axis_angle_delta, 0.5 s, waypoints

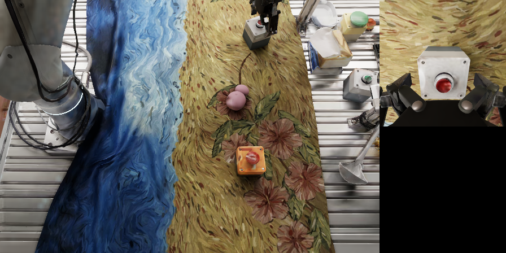R 589 324 68, 0 0 -100, 37 -93 0, 94. Camera 366 -352 842, -2 37 -93, 100 1 -2

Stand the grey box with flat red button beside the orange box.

position: -0.2 -0.2 -0.8; rotation: -0.55 0.14 0.83 0.3; gripper: 9.0
